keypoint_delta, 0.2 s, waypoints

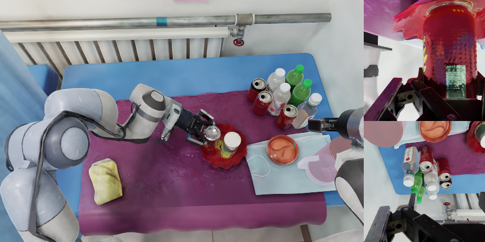R 390 739 365, -2 87 49, -100 0 -4, 88. L 107 1031 452, 85 39 -36, 38 2 93, 65. Camera 1142, -2 89 45, 100 2 0

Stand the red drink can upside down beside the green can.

R500500500 L511519501499501499504503507
